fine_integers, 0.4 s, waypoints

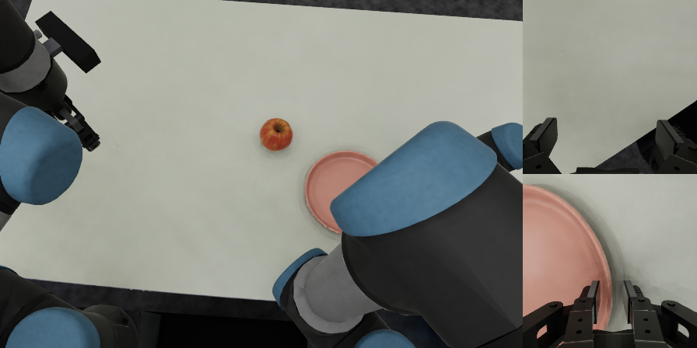R 353 -346 28, 1 36 -93, 0 -93 -36, 22. L 326 253 309, 0 -2 -100, -64 -77 2, 85. Camera 41 -49 890, 36 1 -93, 6 -100 2
35309,-34623,2789,-27715,-47,-90,2198,32574,25291,30864,29397,-10573,59,8490

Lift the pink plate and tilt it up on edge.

35313,-34508,2783,-27696,-65,-73,9,32563,25296,30847,29397,-10573,52,8489
